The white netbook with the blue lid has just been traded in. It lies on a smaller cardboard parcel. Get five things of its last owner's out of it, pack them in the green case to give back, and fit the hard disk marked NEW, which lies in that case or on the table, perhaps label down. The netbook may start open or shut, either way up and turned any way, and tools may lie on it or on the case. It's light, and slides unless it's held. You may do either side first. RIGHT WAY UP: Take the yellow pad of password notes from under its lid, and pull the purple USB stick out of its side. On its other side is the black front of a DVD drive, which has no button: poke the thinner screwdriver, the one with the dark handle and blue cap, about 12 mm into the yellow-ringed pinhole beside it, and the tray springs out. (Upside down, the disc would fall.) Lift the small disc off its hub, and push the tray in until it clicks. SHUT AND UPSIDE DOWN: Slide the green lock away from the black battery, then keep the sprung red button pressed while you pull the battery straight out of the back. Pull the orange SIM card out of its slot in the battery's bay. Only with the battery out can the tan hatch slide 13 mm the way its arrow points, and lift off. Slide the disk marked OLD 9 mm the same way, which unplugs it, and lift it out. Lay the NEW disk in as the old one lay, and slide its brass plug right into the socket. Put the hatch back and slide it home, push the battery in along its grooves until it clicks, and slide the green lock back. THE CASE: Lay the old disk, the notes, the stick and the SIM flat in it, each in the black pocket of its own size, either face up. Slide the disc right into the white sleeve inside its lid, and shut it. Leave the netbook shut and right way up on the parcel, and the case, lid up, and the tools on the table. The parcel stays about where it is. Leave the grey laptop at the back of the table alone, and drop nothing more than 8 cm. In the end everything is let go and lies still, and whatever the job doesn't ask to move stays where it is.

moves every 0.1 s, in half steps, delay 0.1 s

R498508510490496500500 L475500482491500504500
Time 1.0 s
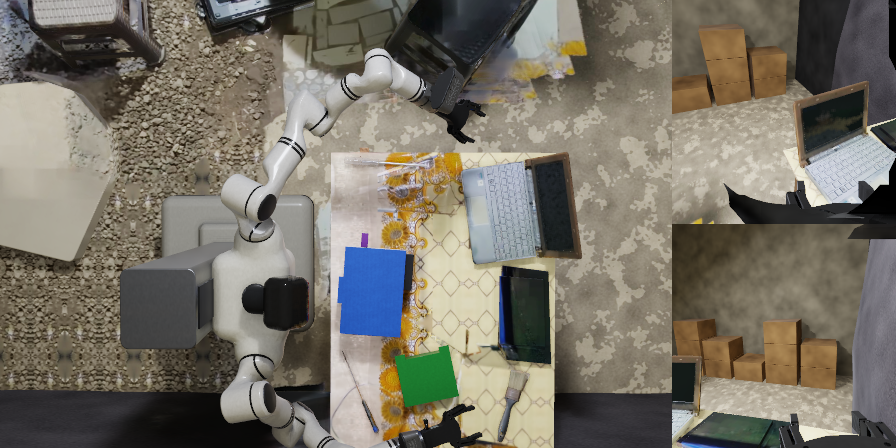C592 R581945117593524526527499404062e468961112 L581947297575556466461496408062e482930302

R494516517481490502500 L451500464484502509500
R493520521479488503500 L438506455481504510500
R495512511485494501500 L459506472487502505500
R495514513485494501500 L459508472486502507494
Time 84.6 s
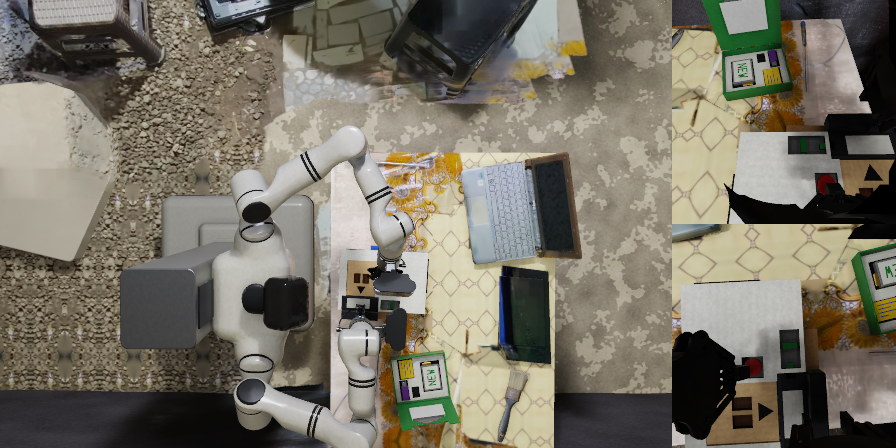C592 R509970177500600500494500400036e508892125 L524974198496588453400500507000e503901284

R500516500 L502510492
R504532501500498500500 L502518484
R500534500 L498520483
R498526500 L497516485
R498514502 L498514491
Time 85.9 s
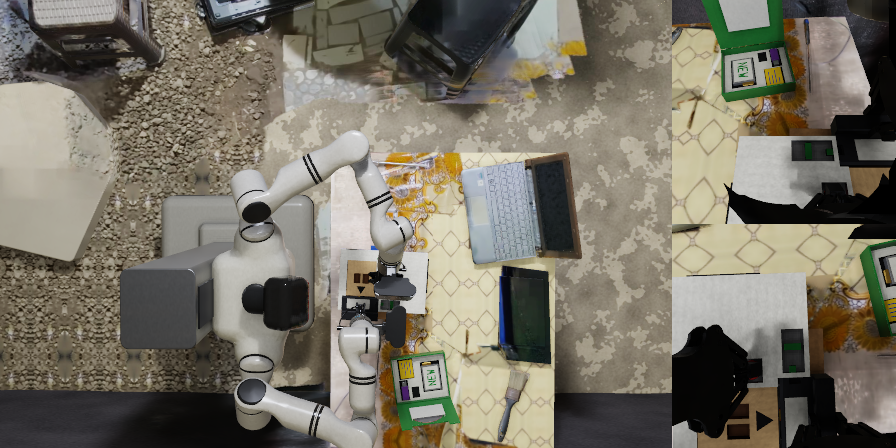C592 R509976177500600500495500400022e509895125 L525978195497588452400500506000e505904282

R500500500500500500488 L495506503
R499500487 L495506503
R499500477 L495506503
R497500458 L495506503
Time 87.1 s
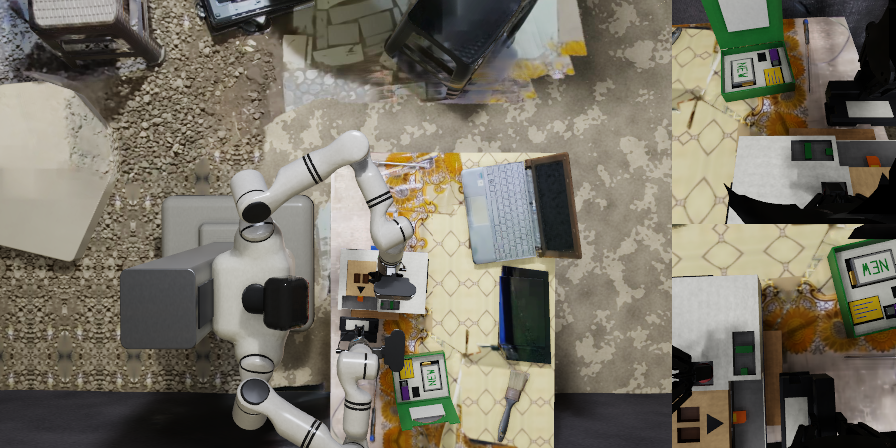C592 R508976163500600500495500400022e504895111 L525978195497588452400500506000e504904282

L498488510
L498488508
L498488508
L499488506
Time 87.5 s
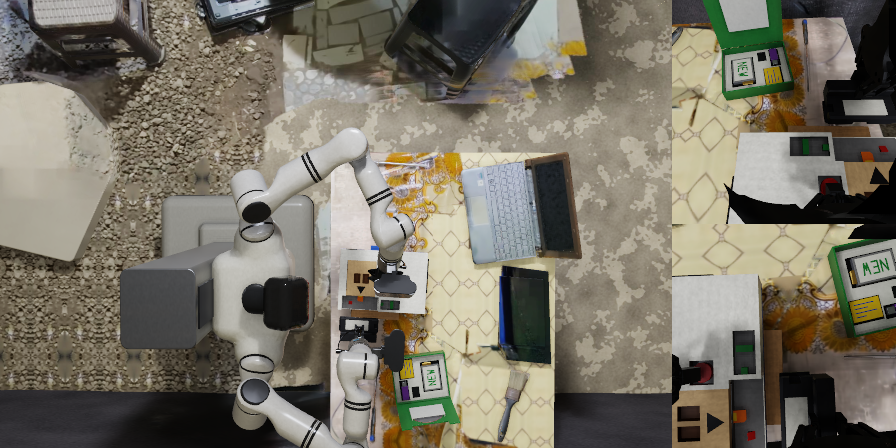C592 R508976163500600500495500400022e504895111 L525975197497588453400499506000e504903283

L499494504
hold
hold
hold
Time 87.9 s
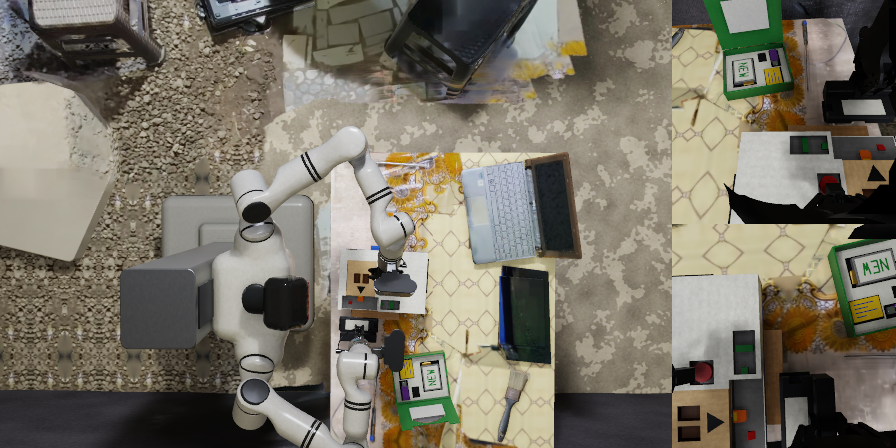C592 R508976163500600500495500400022e504895111 L525974198497588453400500506000e503902284

R502510480
R503522462
R503546462
R501564476
R498544489
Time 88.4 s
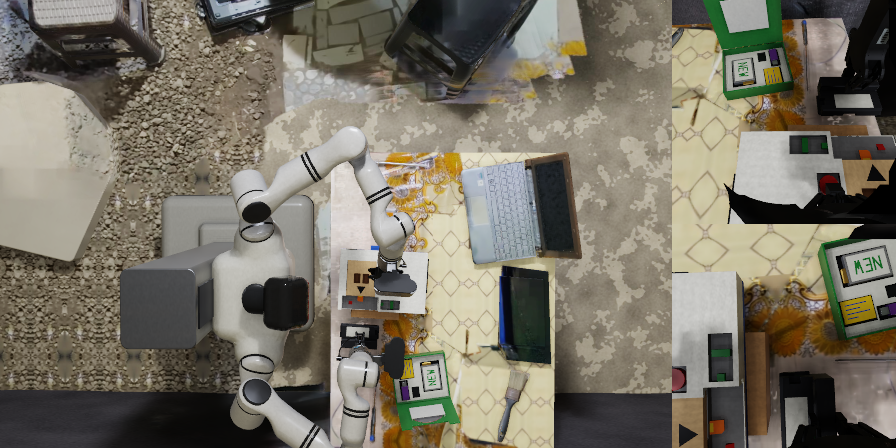C592 R509982157501600500495500400022e501898106 L525974198497588453400499506000e503902284

R498540498
R502552498
R497546497
R498528502
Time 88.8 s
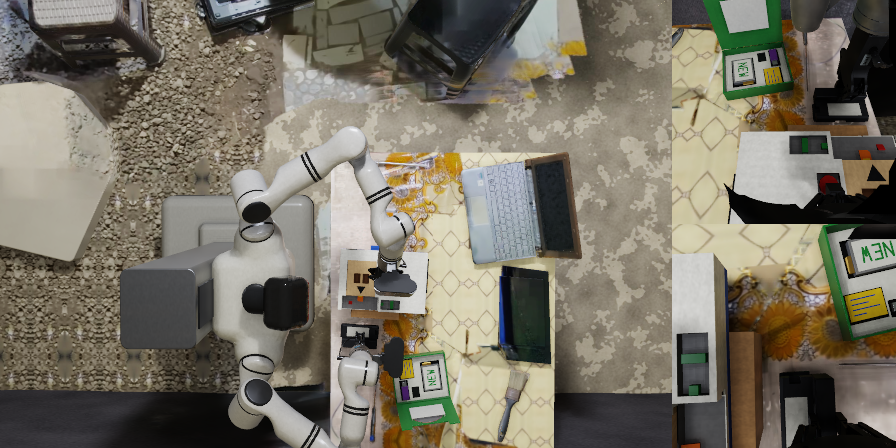C592 R509992156500600500494500400022e501904104 L525974198497588453400500507000e503902284

R499512504500500500514
R498506502500502500511
R500502500500500500509
hold
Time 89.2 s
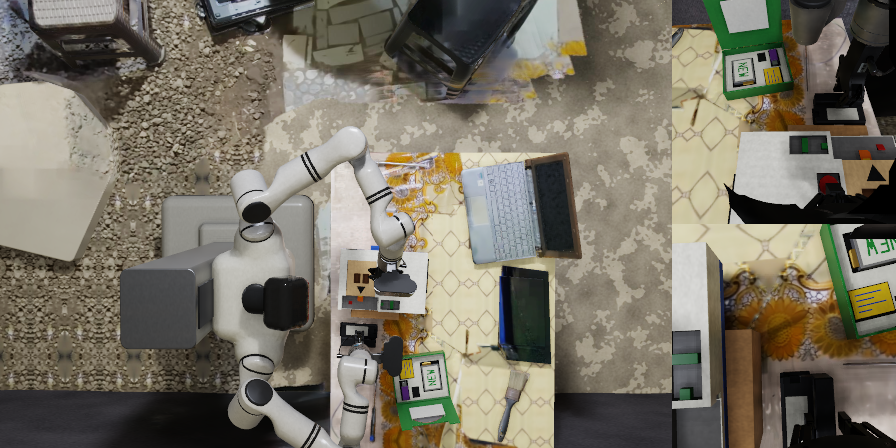C592 R509994156500600500494500400031e501906104 L525974198497588453400500507000e503902284

hold
hold
R500480500
R500456500
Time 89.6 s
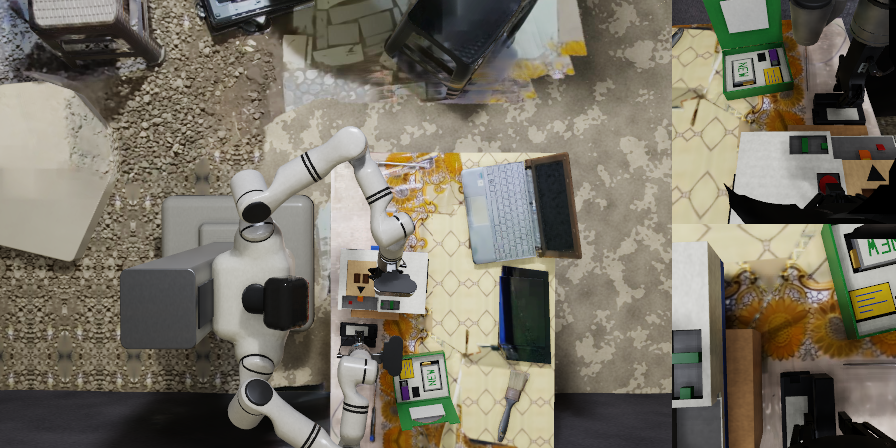C592 R509994156501600500495500400032e501906104 L525974198497588453400500507000e503902284

R517444514507488497500
R527444527515478495500
R533456536522474495490e489500483
R534468539521472497490e491514486
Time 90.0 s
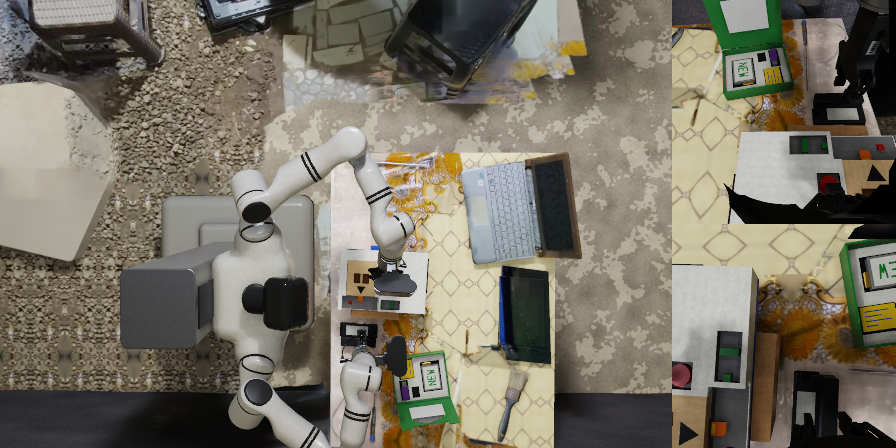C592 R512983160501600508506508401031e500902103 L525974198497588453400500507000e503902284

R532474538521472497485
R531472542523470497490
R531472542523470497488
R531474542523472497493
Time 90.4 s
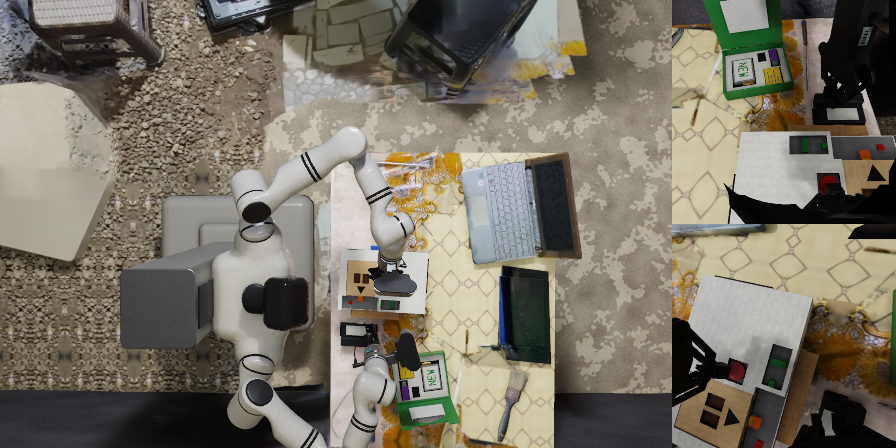C592 R519977168501597524529523407014e499904101 L525974198497588453400500507000e503902284

R531474542523470497489
R531472542523470497493
R531474544523470497500 L489490502513498499514
R531476546523470497500 L480480506527498498510
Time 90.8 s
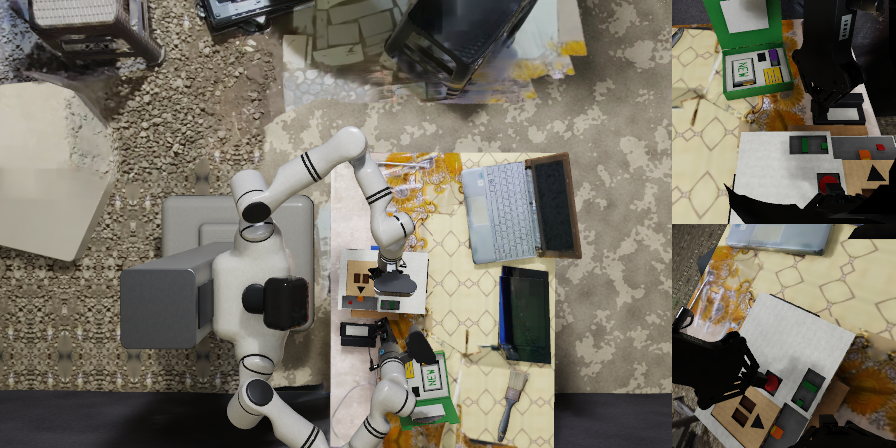C592 R525972176497593538547534419000e499907102 L525974198497588453400500507000e503902284

R529484545523470497500 L478472505534504495512
R529490545523468497500 L478474505534502495505
R525512543521470499500 L473482502531502497500
R520528539519474498500 L475492502527504498500
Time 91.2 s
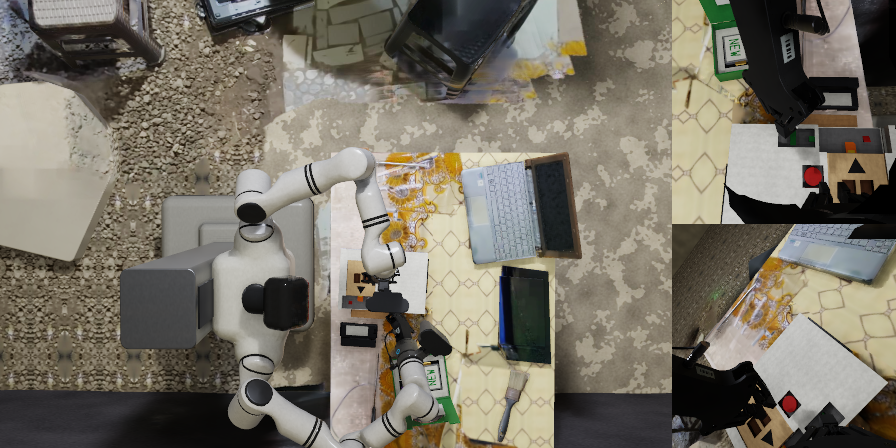C592 R532969184490585551565544439000e503911108 L521970200498596473400500504013e506891272

R513530532515480499500 L479496503521502499500
R506516518506490501500 L477508503516500500500
R498504508 L477516503515502499500
L481518504511502498500
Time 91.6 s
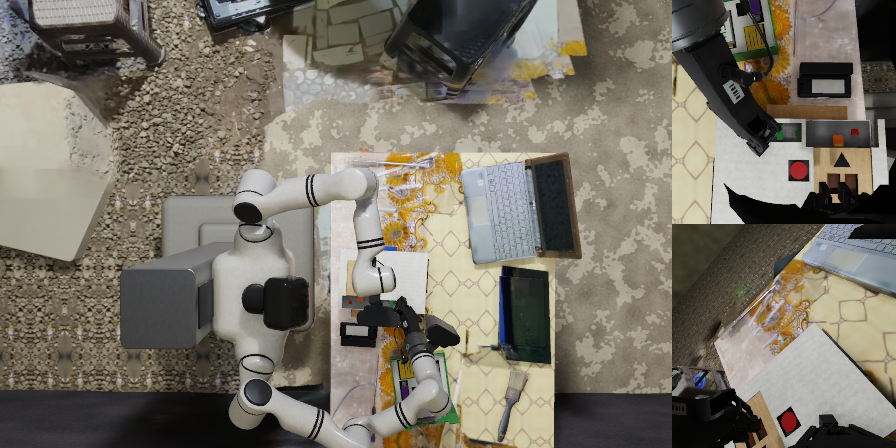C592 R536973190483580558573549453000e506916115 L516969200499599489400500505014e507886261

L483514502508502500500
L487512501508500500500
L487512501506500499500
L489512502506502499500
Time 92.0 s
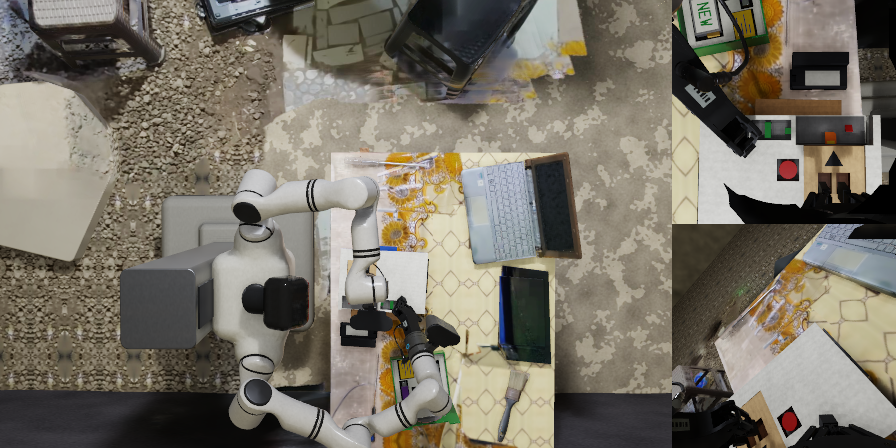C592 R536973190483580558573549453000e506916115 L512972201500600496400500505014e508886257

L489512504506502499500
L489508502
L494506501
hold
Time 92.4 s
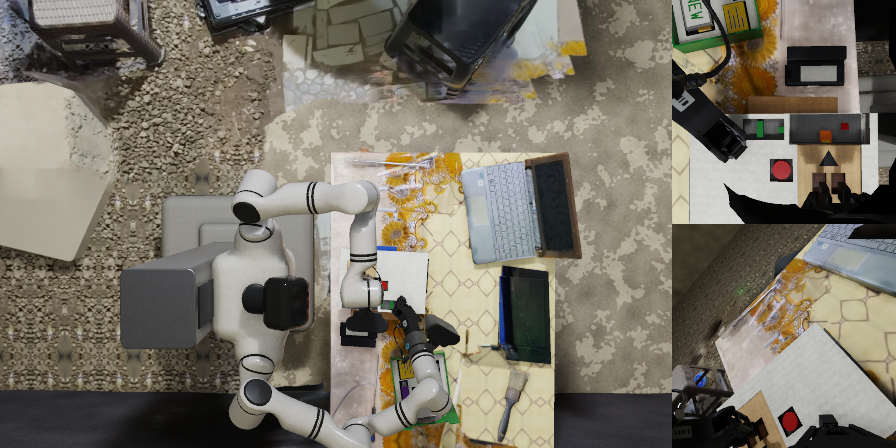C592 R536973190483580557573549453000e506916116 L510974202500600499400500506014e508886254

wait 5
R499506506 L500514500
R497512512 L500528498502498500500
R499514514 L498528500
R499514514 L498520498
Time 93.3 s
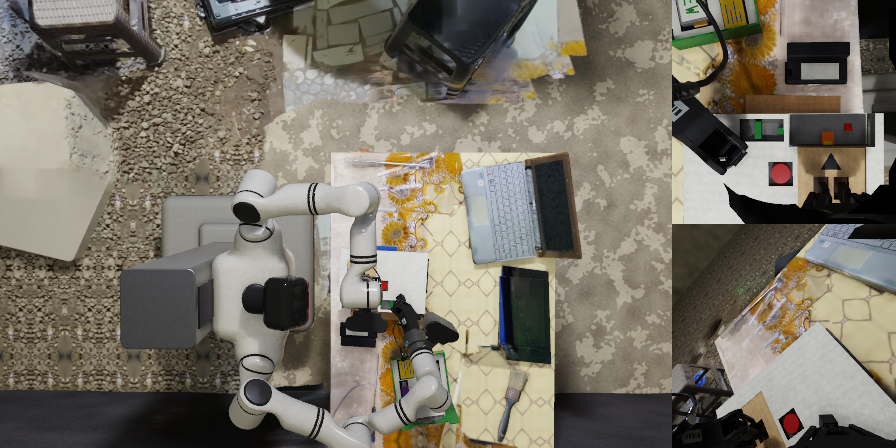C592 R535975191483580557573549453000e506917116 L510977201500600500400500506014e508887254

R500512508 L500512500500500502495
R502512502 L498508502500500502495
R502510498 L500504500500500500487
R503510497 L500502500500500500490
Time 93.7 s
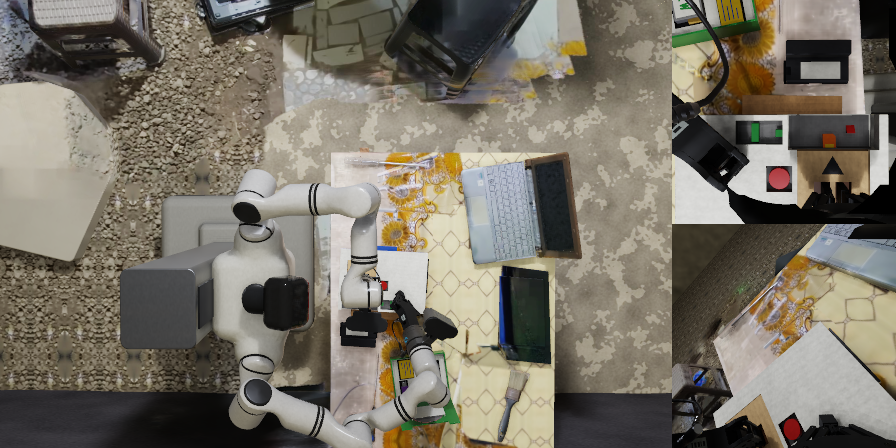C592 R535977193482580557574549454000e506918117 L510979201500600500400500506008e509889253

R503512495 L500500492500500500495
R504514493 L500498484500500500495
R504514493 L499498477500500500495
R504514493 L497498479
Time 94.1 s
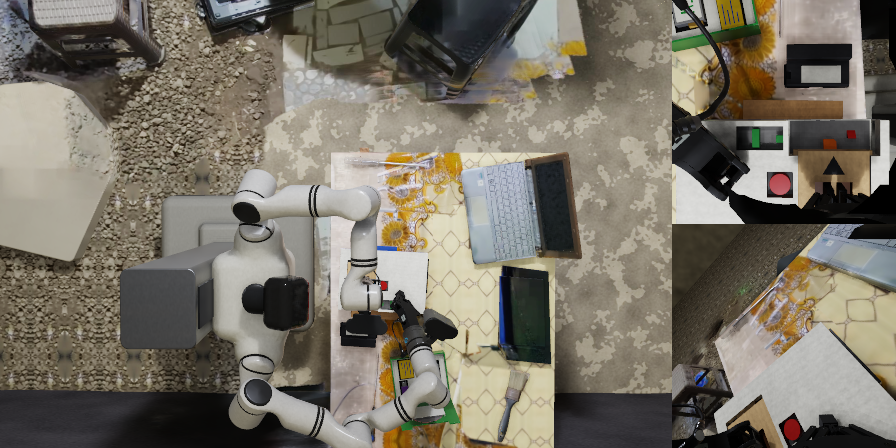C592 R535977193482580558574550454000e506918117 L510979199500600500400500506006e509889251

R505500487 L499498487
R506490483 L499498496
R506484481
R507480489
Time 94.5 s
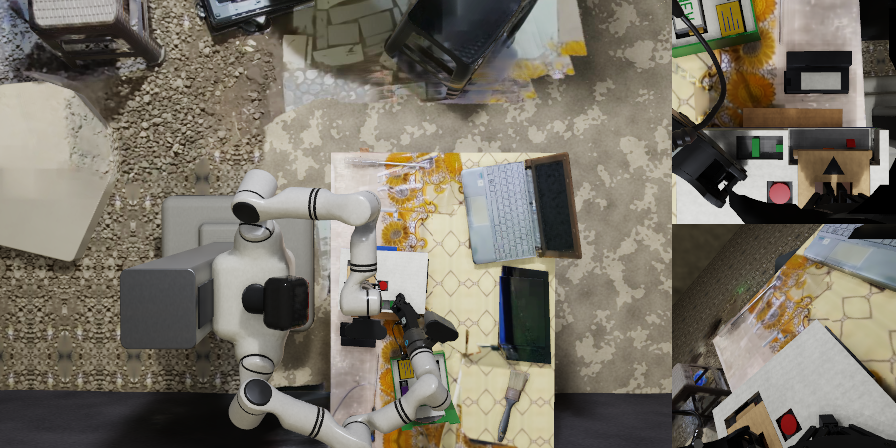C592 R535976191482580557573549453000e506917116 L510979197500600500400500506006e509889249

R506482493
R504484493
R503482495
R504482493
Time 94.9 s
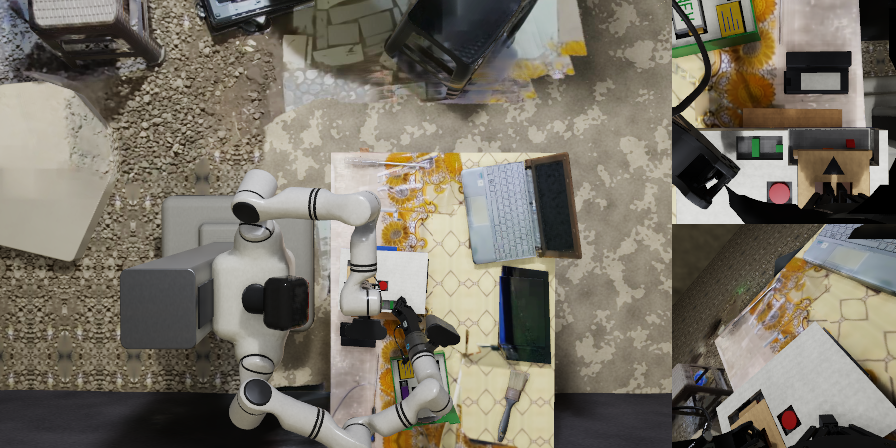C592 R536973189482580557573549453000e506915116 L510979197500600500400500506006e509889249

R505484495
R505492497
R502496500
hold
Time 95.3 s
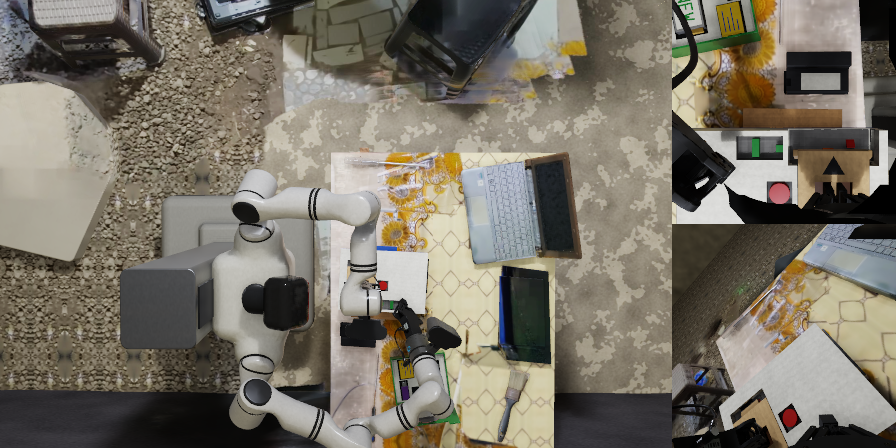C592 R536971188483580557573549453000e506914115 L510979197500600500400500506006e509889249

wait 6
R501500469
R502500439 L500498502
R501502422 L500496502
R492500426496500499500 L502488502
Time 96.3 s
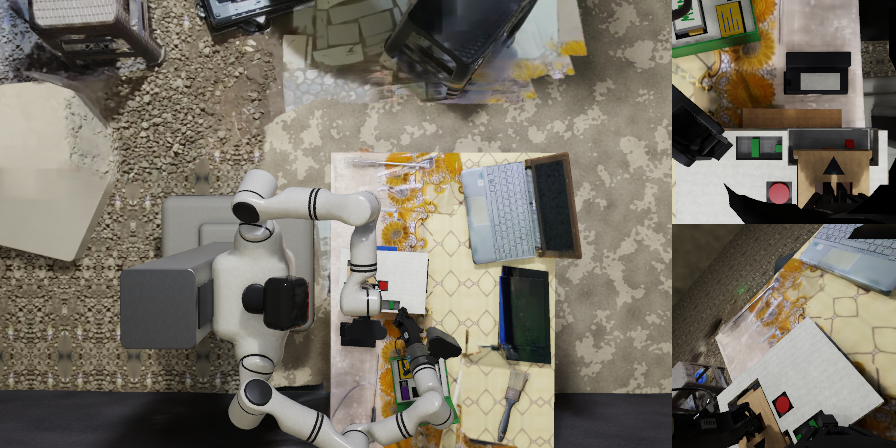C592 R536971183483580557574549454000e505914112 L510979197500600500400500506006e509889249

R484500427495496497500 L502482502
R488500454 L502488500
R488500471497498497500 L502490500
R481498475495494497500 L502486500
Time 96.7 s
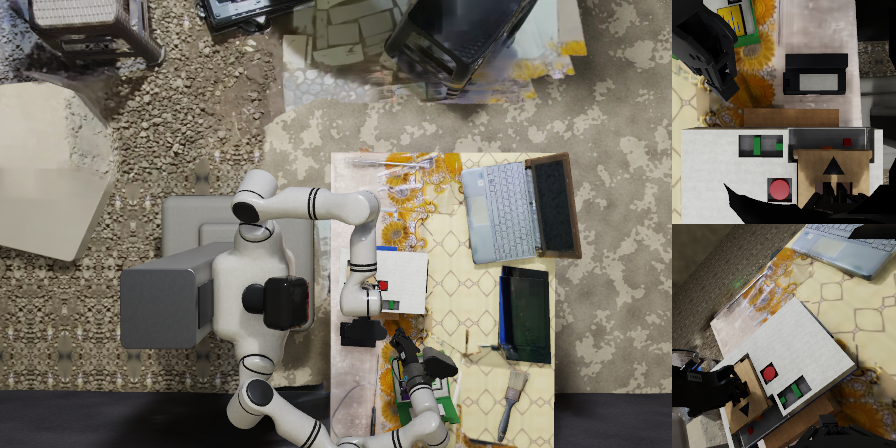C592 R534970170483582555576547454000e501913105 L510977197500600500400500506006e508888249

R480500473493494496500 L528480511
R479500475493492496500 L557478519
R486500480495494497500 L555482521
R486500482495496497500 L555494521
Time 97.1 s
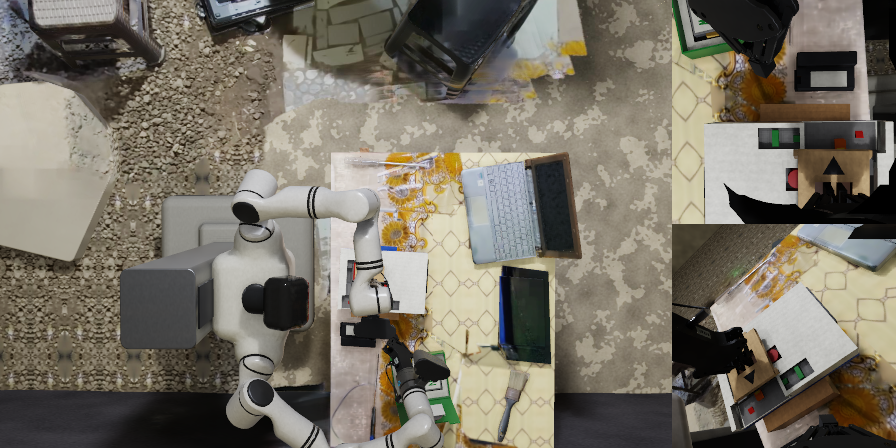C592 R530970165483584551579543456000e499912102 L516973199500600500400500507006e508887251

R484500482495494497500 L562500524
R484500480495494497500 L569504528
R480500479493494496500 L562510524
R477500476493492494500 L560516524
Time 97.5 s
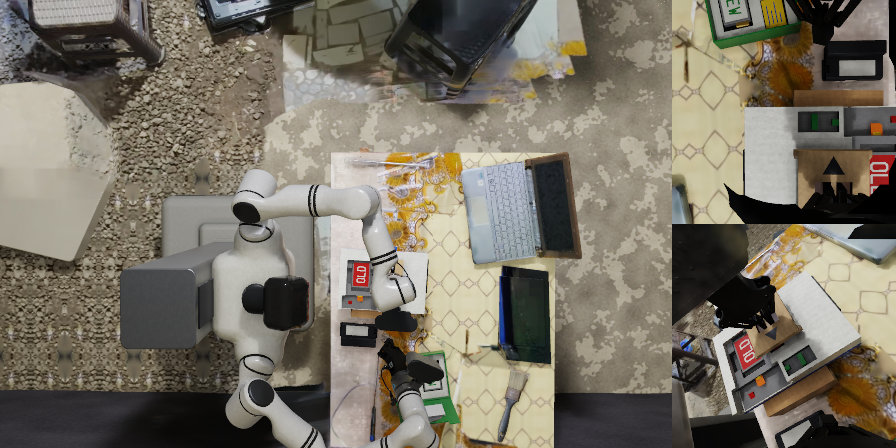C592 R527970162483587547582539458000e497911099 L529972203500600500400500506006e509889252

R476498472493492494500 L533522516
R474498471491492496500 L509524506
R474498471491492496500 L498516500500500500514
R475500474491492494500e485502484 L500508502500500500507e503512503
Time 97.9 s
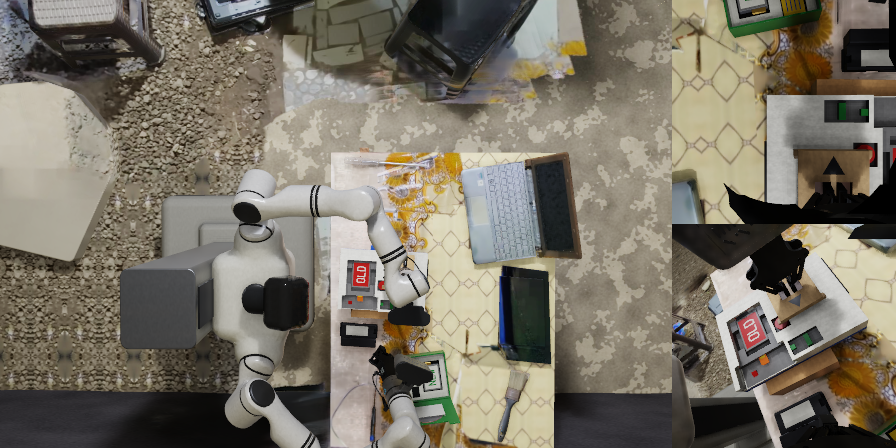C592 R523970158484589541585534460000e494909096 L535976206500600500400500506006e510892252

R486500482495496497500e492506492 L502502502500500500505
R495502493 L499504504
L500488502
L502474502
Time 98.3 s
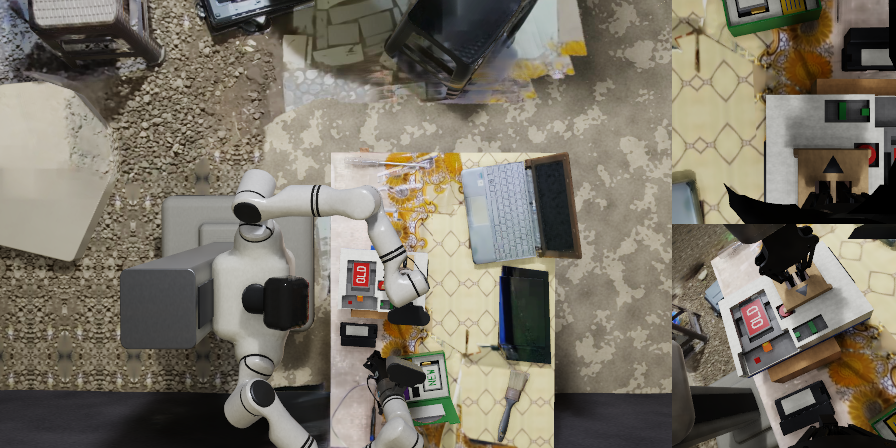C592 R519969155485591538587530462000e492909094 L535976206500600500400500506013e510893252

L504466493495488505500
L504468482490478510500
L501482478487472513495
L498496475486470515495
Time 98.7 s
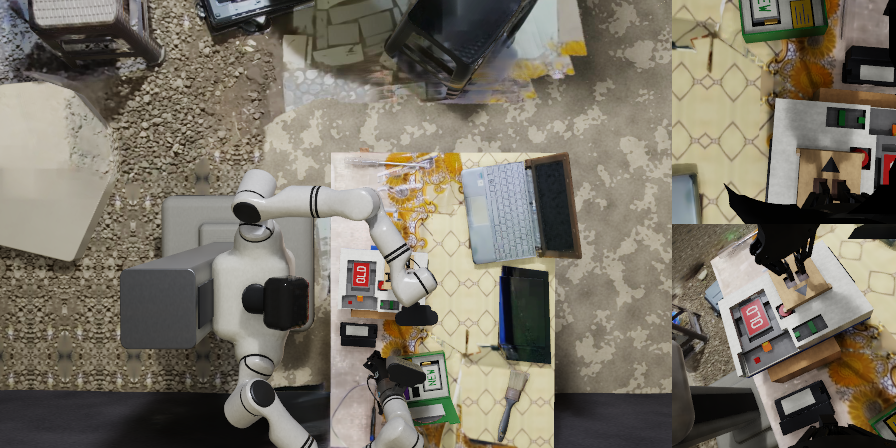C592 R519969155484591538587530462000e492910094 L535971204497600496400496498013e509891251

L498502475486470515494
L499502475486470515500
R490500526493492496514 L499502477486474515495
R481500555486484491514 L500504482489478514500
